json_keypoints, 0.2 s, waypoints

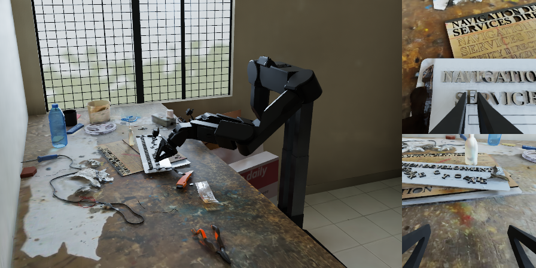R 441 -244 43, 93 -1 -37, -1 -100 1, 99. L 640 32 43, 68 -9 -73, -11 -99 2, 14. Camera 1046 1679 777, -33 -88 -34, -94 35 0
{"right": {"points": [330.1, -243.1, 87.7, 441.8, -184.5, 42.4, 441.1, -303.8, 43.5]}, "left": {"points": [558.8, 43.0, 130.1, 638.5, 15.3, 43.1, 642.3, 48.7, 42.5]}}

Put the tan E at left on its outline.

{"left": {"points": [557.1, 44.0, 125.6, 636.0, 17.3, 37.8, 639.6, 48.1, 37.2]}}
